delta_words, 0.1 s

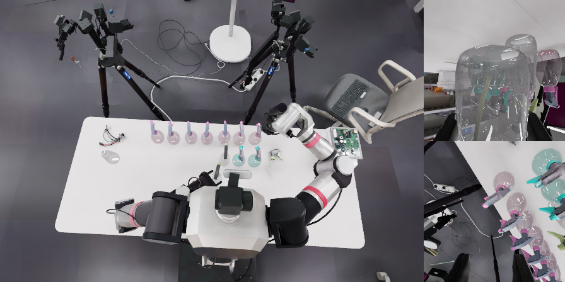R 275 1018 442, -9 95 31, -55 21 -81, 42. L 22 1230 208, 68 51 53, -61 0 79, 65. Camera 1386, 0 95 32, 100 0 0

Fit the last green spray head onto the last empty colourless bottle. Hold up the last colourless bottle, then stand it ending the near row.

R left 1 tipaway 0 open 1 L right 0 close 39
